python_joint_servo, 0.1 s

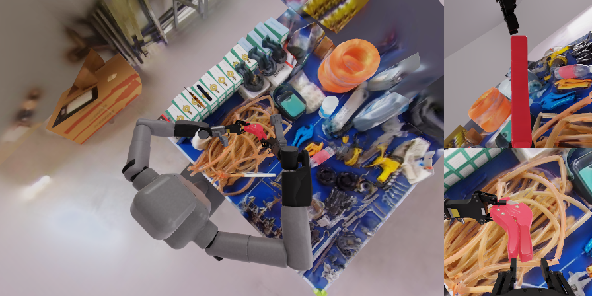R joints 124 43 -116 -90 102 64 14, 498 -122 351, 27 31 -91, 73 -68 -2, 34. L joints -39 42 74 -94 -11 -4 17, 528 3 209, 76 -65 -4, -51 -55 -66, 20. Camera 231 -52 1217, 10 9 -99, 65 -76 0
right.servo_j([2.163, 0.748, -2.019, -1.564, 1.779, 1.112, 0.243])
right.gripper.move(0.034)
left.servo_j([-0.682, 0.736, 1.296, -1.646, -0.193, -0.069, 0.305])
left.gripper.move(0.020)

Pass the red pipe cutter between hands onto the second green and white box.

right.servo_j([2.283, 1.026, -2.061, -1.747, 1.764, 1.022, 0.187])
right.gripper.move(0.035)
left.servo_j([-0.679, 0.789, 1.294, -1.683, -0.181, -0.079, 0.310])
left.gripper.move(0.000)
